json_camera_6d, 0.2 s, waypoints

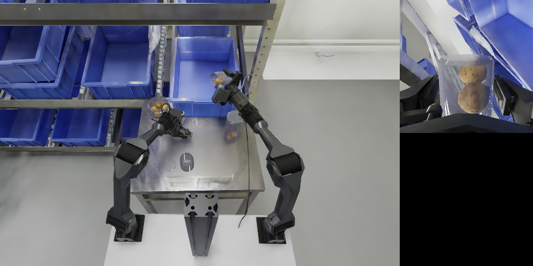R 97 -235 1000, -42 -71 56, -37 70 61, 64. L -110 7 1162, 8 26 96, -96 -25 15, 55. Camera 1004, 0 -55 -84
{"right": {"position": [0.097, -0.235, 1.000], "rotation": [0.826, -0.046, 0.561, -0.374, 0.700, 0.609], "gripper": 0.064}, "left": {"position": [-0.110, 0.007, 1.162], "rotation": [-0.279, 0.932, -0.233, -0.957, -0.251, 0.146], "gripper": 0.055}}

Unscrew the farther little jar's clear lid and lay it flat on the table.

{"right": {"position": [0.115, -0.301, 1.014], "rotation": [0.939, -0.283, 0.195, -0.013, 0.537, 0.844], "gripper": 0.049}, "left": {"position": [-0.113, 0.005, 1.153], "rotation": [-0.258, 0.939, -0.228, -0.963, -0.232, 0.135], "gripper": 0.041}}
